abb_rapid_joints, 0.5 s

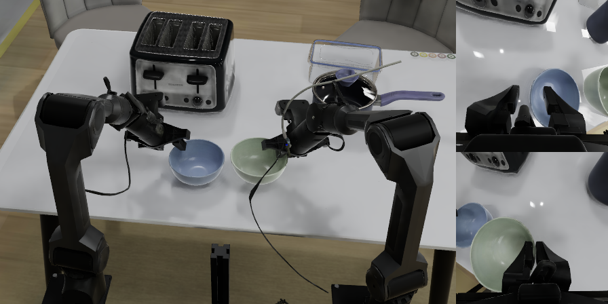R joints 27 98 -60 15 21 -1, 360 -86 80, 42 34 -84, 35 -92 -19, 4. L joints -7 101 -53 -45 25 33, 369 183 73, 47 -32 -82, -19 -95 26, 40. Camera -659 -40 1020, 73 6 -68, 9 -100 0
T_ROB_R: MoveAbsJ [26.7,97.7,-59.6,15.3,21.0,-0.7], vmax, fine, tool0;
T_ROB_R: g_MoveTo 3.7;
T_ROB_L: MoveAbsJ [-7.5,100.6,-53.5,-44.6,25.4,33.4], vmax, fine, tool0;
T_ROB_L: g_MoveTo 40.1;

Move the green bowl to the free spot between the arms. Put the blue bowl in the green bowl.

T_ROB_R: MoveAbsJ [29.0,97.4,-53.9,13.2,15.4,1.0], vmax, fine, tool0;
T_ROB_R: g_MoveTo 0.0;
T_ROB_L: MoveAbsJ [-8.1,102.5,-51.8,-50.3,23.2,38.8], vmax, fine, tool0;
T_ROB_L: g_MoveTo 40.0;
